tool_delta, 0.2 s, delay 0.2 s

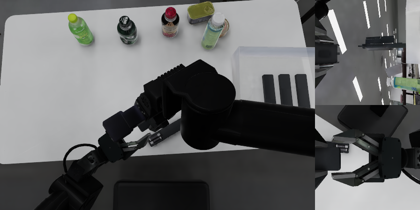R -33 623 87, -21 97 -14, -57 -1 82, 37. L -57 639 68, 79 -29 54, -57 0 82, 56. Camera 853, -2 98 20, 100 2 0

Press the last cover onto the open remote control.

R500500500500500500483 L489505465492505480501
